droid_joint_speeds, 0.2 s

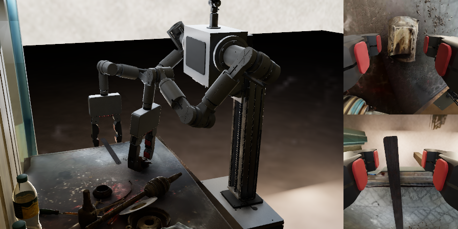R joints 144 -97 68 55 14 -108 -69, 560 -348 -10, 0 0 -100, -100 -3 0, 106. L joints -121 -108 159 -89 -20 106 -28, 456 34 39, 10 -14 -99, -79 -61 1, 106. Torso joints 579. Base. Camera 812 1573 856, -30 -89 -34, -95 32 0

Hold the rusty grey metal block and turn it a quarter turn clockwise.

[0.07, 0.00, -0.04, -0.18, 0.02, 0.11, 0.01, 0.00, 0.08, 0.05, 0.04, 0.07, 0.06, -0.13, 0.03, 0.00, 0.000, 0.000, 0.000, 0.00]
